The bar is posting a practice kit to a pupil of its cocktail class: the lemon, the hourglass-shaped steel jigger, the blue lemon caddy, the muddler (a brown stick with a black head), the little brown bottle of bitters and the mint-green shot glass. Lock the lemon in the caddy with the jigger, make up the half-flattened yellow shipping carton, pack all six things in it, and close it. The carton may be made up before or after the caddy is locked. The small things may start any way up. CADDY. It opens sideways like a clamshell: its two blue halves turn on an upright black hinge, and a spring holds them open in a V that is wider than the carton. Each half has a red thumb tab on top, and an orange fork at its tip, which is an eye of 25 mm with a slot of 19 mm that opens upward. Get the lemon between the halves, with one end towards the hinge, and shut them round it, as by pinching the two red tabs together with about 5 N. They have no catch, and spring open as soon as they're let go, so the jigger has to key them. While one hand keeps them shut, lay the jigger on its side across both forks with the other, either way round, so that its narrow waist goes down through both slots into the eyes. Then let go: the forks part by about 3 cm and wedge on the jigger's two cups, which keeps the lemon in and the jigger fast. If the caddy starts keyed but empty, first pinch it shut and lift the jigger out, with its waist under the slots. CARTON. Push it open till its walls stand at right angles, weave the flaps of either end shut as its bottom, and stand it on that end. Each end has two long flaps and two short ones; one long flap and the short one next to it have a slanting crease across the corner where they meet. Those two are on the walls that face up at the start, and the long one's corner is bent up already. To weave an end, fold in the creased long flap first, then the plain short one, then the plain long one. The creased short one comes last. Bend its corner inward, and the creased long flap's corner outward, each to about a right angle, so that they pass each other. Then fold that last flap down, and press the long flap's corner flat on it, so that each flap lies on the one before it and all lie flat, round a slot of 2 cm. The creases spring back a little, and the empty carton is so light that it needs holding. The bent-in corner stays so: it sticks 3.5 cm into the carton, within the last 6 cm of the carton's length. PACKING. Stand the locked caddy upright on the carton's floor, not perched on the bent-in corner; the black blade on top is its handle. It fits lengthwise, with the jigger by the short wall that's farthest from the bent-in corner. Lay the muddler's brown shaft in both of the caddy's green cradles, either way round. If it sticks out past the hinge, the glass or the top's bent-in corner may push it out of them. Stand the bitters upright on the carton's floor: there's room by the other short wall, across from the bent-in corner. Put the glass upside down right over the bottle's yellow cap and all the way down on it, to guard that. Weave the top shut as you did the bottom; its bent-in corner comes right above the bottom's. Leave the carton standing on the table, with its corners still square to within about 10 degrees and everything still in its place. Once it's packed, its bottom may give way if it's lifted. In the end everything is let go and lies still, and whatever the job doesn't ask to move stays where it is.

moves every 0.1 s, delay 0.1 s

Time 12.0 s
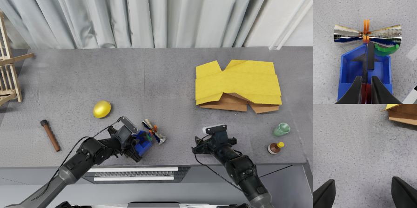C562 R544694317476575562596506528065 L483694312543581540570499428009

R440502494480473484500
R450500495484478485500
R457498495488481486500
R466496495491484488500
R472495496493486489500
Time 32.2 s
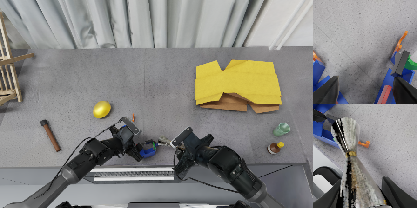C562 R523679300467586539574498568041 L484696314543579543569502427059

L496512495495499502500
L496513495495499503500
L496513495495499503500
L496512495495499503500
L496512495495499503500
L496512495495499503500
L495506495496499502500
L494500494497499502500
L493493494499500501500
L493487493500500500500
L491487495500498500528
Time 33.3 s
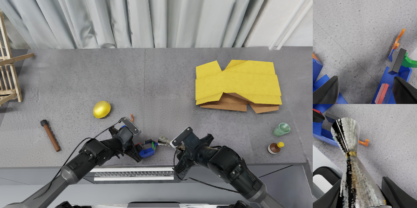C562 R523679300467586539574498568041 L483696313542581542569501428059

L491488498501496500528
L491489500501494500515
L491490501500494501500
L491491500500494501500
L491491499500494501500
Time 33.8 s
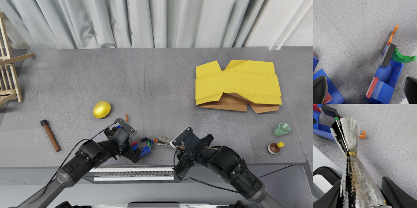C562 R523679300467586539574498568041 L479695312538583542574501433087

L494491500501496500500
L497491500
L499492500
L500492501
L500492501
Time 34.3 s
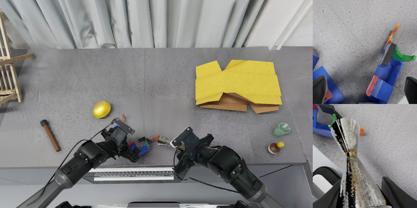C562 R523679300467586539574498568041 L477694311535584542577500437087

L500492501
L500492501
L500492501
L500492501
L501492501
L502494502
L502495501
L502496501
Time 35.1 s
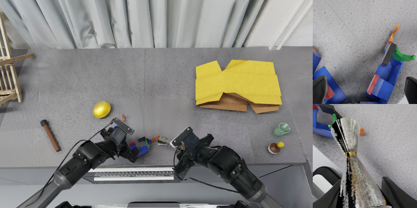C562 R523679300467586539574498568041 L477693311535583543577501436087

L502496501
L502497501
L502497501
L502497501
L502497501
L502497501
L502497501
L502497501
L502498501
L501499500
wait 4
L500494501
L499489500
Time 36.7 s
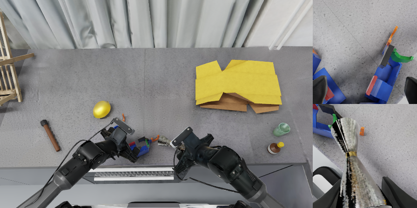C562 R523679300467586539574498568041 L477692311535583544577501436087

L494491500500498500500
L489496499499495501500
L485501499499493501500
L482503499499492501500
L481505499499492501500
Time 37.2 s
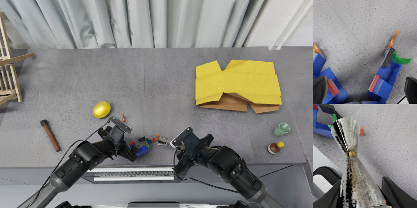C562 R523679300467586539574498568041 L475688311535581547580501440087

L480507498498492501500
L484508499498495502500
L489508499498497502500
L496513503498498502500
L500519506
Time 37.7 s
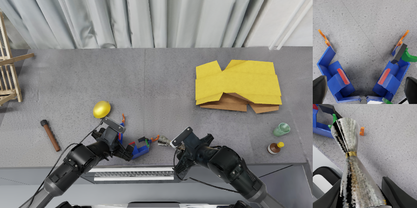C562 R523679300467586539574498568041 L471688311532581549583501445087

L500518506
L501519507
L501518507
L501518507
L500517507
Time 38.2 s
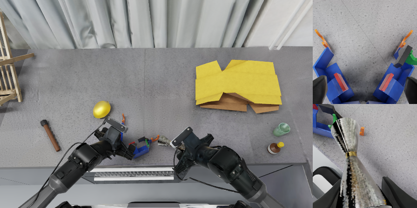C562 R523679300467586539574498568041 L472692313532581549584501445087

L500516506
L499516506
L499515505
L499515505
L498513504499500502474
